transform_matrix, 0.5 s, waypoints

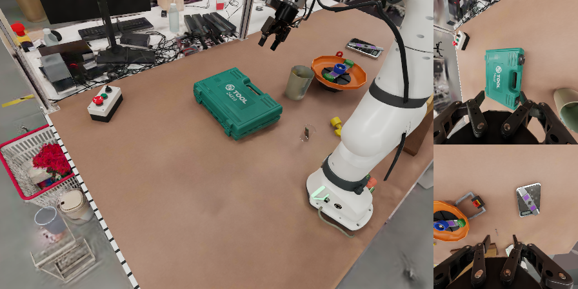R 439 -406 301, -33 -6 -94, 1 -100 6, 58. L 522 361 259, 5 45 -89, -3 -89 -45, 88. Camera -51 1145 757, 46 -46 -76, -63 -77 8
right matrix: 0.945 0.009 -0.328 0.439 -0.011 -0.998 -0.058 -0.406 -0.328 0.059 -0.943 0.301; gripper: 0.058
left matrix: 0.998 -0.034 0.045 0.522 -0.051 -0.890 0.453 0.361 0.025 -0.455 -0.890 0.259; gripper: 0.088

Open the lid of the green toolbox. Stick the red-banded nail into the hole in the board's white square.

right matrix: 0.880 0.056 -0.471 0.366 0.023 -0.997 -0.075 -0.352 -0.474 0.055 -0.879 0.227; gripper: 0.050
left matrix: 0.997 -0.053 0.055 0.507 -0.076 -0.766 0.638 0.344 0.008 -0.640 -0.768 0.153
